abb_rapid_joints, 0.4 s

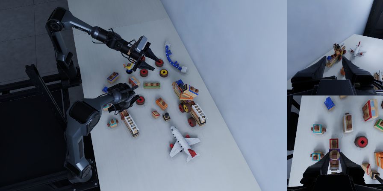R joints 42 108 -67 19 49 -76, 243 -27 83, -7 25 -97, 97 24 0, 30. L joints -25 94 -61 63 -15 -48, 424 53 278, 75 -57 -35, -65 -74 -17, 48. Camera 180 -662 1129, 15 54 -83, 97 -26 0
T_ROB_R: MoveAbsJ [42.2,107.5,-66.5,18.9,49.5,-75.9], vmax, fine, tool0;
T_ROB_R: g_MoveTo 30.5;
T_ROB_L: MoveAbsJ [-24.6,94.3,-61.0,63.3,-14.8,-48.3], vmax, fine, tool0;
T_ROB_L: g_MoveTo 48.0;

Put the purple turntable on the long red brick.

T_ROB_R: MoveAbsJ [41.9,107.3,-64.5,19.8,46.7,-77.1], vmax, fine, tool0;
T_ROB_R: g_MoveTo 19.9;
T_ROB_L: g_MoveTo 48.1;
